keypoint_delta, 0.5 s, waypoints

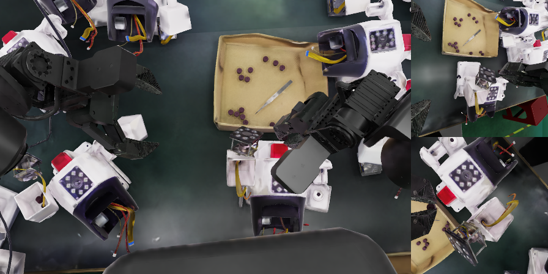R 148 749 132, -19 98 2, -73 -16 66, 9. L -72 679 149, 62 78 -6, -2 -5 -100, 84. Camera 979, 0 98 18, 100 0 0

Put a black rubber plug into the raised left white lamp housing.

R462466441498500496499501482 L500500500500500505500499496
